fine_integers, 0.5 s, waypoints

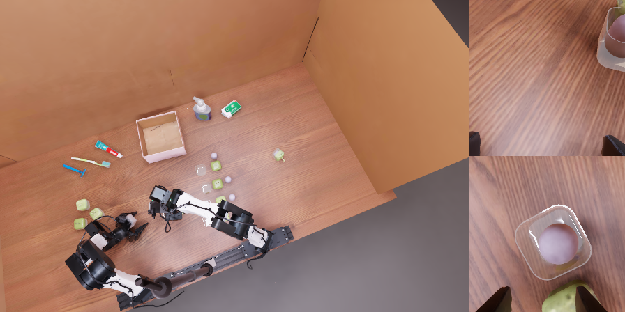R 260 74 74, -1 31 -95, 96 -26 -9, 35. L 292 220 20, 34 -80 -50, -90 -42 6, 69. Camera 3 -113 1429, 28 -11 -95, -37 -93 0
25992,7417,7379,-22968,-17310,-2614,3545,29215,21959,2022,19705,-12039,10887,6881

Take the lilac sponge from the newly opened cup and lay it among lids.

26863,9890,7637,-26162,-15417,-2259,2464,32326,23401,4916,19372,-11613,12239,6986
